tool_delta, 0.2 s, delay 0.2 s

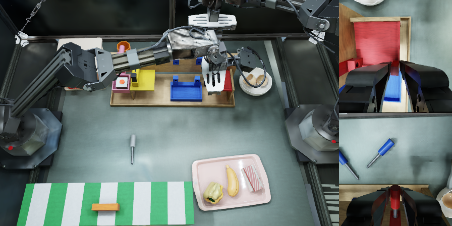R 139 673 591, -1 99 -11, 100 1 -1, 16. L 141 661 432, 21 97 9, -1 9 -100, 12. Camera 770, 0 90 44, 100 -1 0

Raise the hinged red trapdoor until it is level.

R492500500501499502484 L500498501501500499495
